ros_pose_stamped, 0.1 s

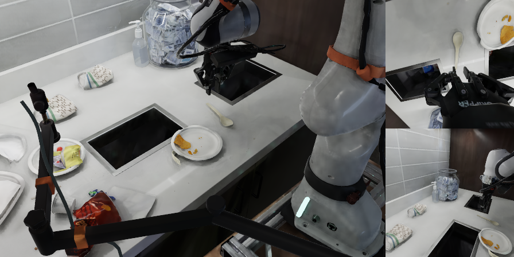R 468 -70 77, 0 1 -100, 19 98 1, 30. Camera -218 600 726, 58 -49 -65, -64 -77 1
pose: {position: {x: 0.4684, y: -0.0697, z: 0.0771}, orientation: {x: 0.097, y: 0.995, z: 0.003, w: 0.001}}
gripper: {position: 0.0304}

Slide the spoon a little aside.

pose: {position: {x: 0.4524, y: -0.0665, z: 0.0616}, orientation: {x: 0.096, y: 0.995, z: 0.003, w: 0.000}}
gripper: {position: 0.0303}
